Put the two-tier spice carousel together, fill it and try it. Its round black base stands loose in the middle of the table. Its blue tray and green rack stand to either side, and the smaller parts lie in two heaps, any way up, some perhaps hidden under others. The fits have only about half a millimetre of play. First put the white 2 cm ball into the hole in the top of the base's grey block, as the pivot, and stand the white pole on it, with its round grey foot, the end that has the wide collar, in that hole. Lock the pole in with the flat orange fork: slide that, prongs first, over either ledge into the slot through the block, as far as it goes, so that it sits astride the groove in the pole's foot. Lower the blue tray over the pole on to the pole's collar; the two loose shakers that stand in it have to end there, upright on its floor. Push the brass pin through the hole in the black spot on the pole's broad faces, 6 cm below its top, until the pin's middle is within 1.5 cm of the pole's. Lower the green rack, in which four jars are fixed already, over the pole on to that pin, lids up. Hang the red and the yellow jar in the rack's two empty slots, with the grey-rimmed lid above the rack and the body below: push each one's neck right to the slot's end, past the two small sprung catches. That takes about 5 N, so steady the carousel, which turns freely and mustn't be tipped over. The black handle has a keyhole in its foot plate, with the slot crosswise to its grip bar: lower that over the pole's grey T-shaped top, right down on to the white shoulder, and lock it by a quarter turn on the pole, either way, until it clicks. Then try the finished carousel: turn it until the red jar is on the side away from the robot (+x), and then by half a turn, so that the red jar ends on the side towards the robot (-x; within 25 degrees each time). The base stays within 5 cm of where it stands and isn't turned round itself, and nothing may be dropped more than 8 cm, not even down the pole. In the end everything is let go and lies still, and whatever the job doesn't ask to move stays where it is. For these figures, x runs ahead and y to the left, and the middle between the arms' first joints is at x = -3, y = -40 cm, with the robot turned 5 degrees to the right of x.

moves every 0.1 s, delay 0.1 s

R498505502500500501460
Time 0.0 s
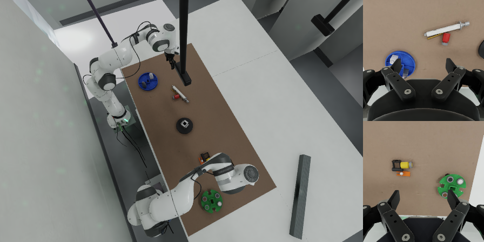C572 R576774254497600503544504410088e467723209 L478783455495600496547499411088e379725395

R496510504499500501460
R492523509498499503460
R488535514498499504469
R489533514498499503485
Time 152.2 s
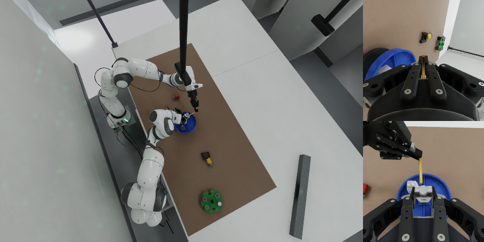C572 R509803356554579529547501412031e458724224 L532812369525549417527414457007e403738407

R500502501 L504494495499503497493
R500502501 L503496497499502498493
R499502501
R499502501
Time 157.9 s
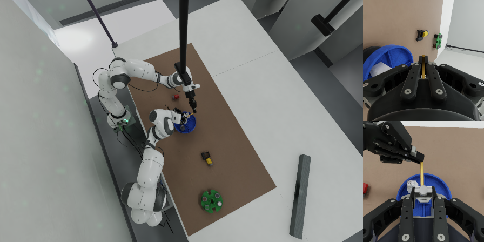C572 R509803356554579529547500412031e458724224 L529810366527546416521412458007e400735405

R500502500 L507500502
R500502500 L504499501
R500502500
R500502500 L499499499
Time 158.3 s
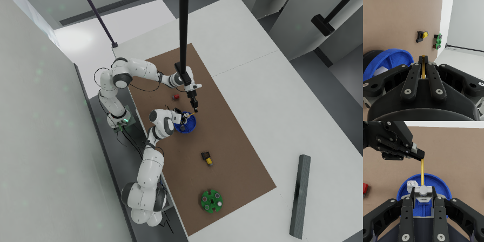C572 R509803356554579529547500412031e458724224 L531810367527546415520411458007e402737406

R500502500 L498499499
R500502500 L497499500
R500502500 L497499501
R500502500 L497499501
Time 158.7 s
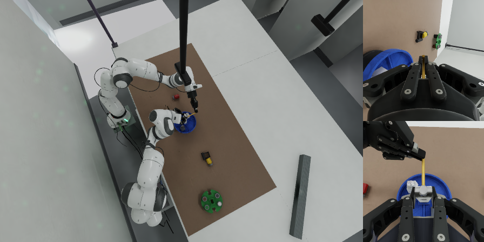C572 R509803356554579529547500412031e458724224 L532810367526546415520411458007e402737406

R500502500 L497499501
R500502500 L497499501
R500502500 L497499501
R500502500 L497499501
R500502500 L497500501
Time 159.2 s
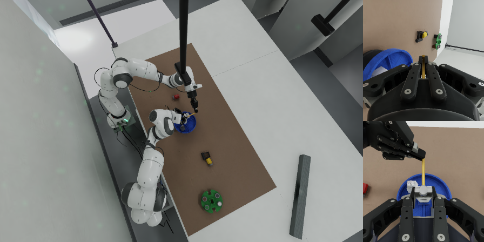C572 R509803356554579529547500412031e458724224 L532810367526546415520411458007e402737406

R500502500 L497501501
R500502501 L498502501
R500502501 L498502501
R500502501 L498502500
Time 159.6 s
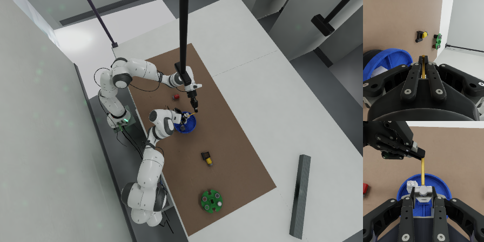C572 R509803356554579529547500412031e458724224 L531809367526546415520411458007e402737406

R500502501 L498502499
R500502501
R500502501
R500502501
